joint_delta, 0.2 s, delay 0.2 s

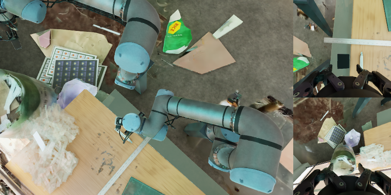R joints 22 -100 95 -102 -75 -45, 370 -709 1185, 35 -17 -92, 35 94 -4, 88. L joints 21 -80 116 -126 -90 20, 303 -74 870, 0 0 -100, 100 4 0, 88. Camera 285 -5 1968, -13 -11 -99, -65 76 0

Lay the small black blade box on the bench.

done
